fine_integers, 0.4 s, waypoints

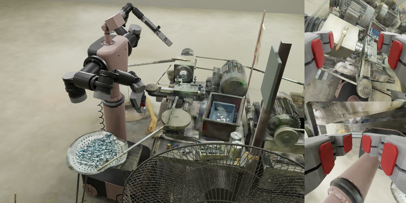R 244 -35 195, -4 48 -88, 6 -87 -48, 23. L 261 496 454, 78 0 -63, 30 -87 38, 106. Camera 851 -1469 1318, -29 77 -56, 94 35 0
24416,-3537,19544,-26355,-950,310,2321,26143,49581,45417,25675,6632,12326,10584

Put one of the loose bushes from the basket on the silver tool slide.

22815,11901,24675,-23283,3952,3011,2300,26146,49573,45431,25676,6625,12332,10600
